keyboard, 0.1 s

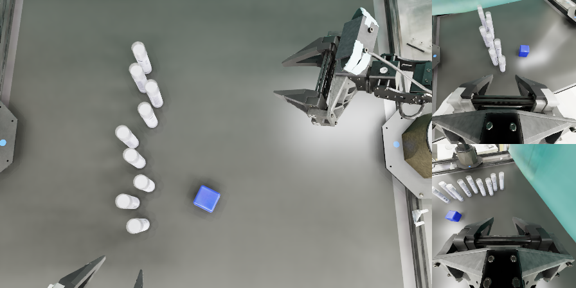R 144 540 237, -81 53 26, 30 -1 95, 50. L -135 565 -89, 27 62 74, 94 1 -35, 56. Camera 677, 4 98 21, 100 -4 0

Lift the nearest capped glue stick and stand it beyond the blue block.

R> x1 L> f4 w1 q1
